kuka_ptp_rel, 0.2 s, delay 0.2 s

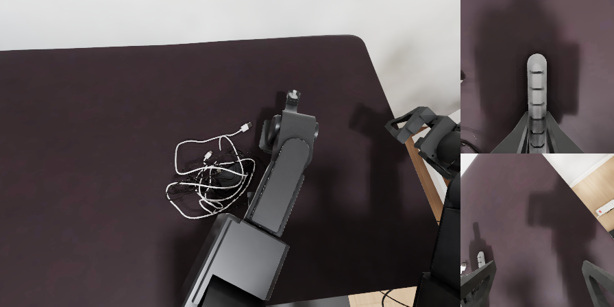R joints -13 -10 -10 -105 0 -25 81, 448 -219 128, 57 3 -82, -48 -80 -36, 99. L joints 30 4 -32 64 12 14 -77, 495 17 14, 23 -8 -97, -28 -96 1, 18. Camera 269 169 561, 36 -5 -93, -7 -100 3

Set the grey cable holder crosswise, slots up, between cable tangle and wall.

L: PTP_REL {A1 0.89, A2 -1.12, A3 -1.51, A4 3.28, A5 1.20, A6 1.55, A7 -3.13}
L: GRIP(0.0)
